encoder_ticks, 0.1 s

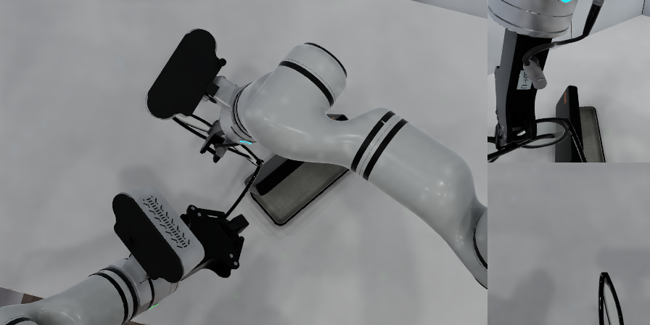R joints 88 111 -131 -48 -109 -64 172, 398 104 151, 18 28 -94, 92 -37 7, 4. L joints 24 -117 125 127 156 53 -157, 281 58 160, 57 -50 -65, -67 -74 -2, 0. Camera 96 19 1034, 29 5 -96, 17 -99 0
3052,3308,553,1507,813,1316,4008,4,2326,721,3465,3493,3823,2650,260,0

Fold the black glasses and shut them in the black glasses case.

3052,3308,553,1507,813,1316,4008,0,2312,746,3469,3454,3814,2599,246,0
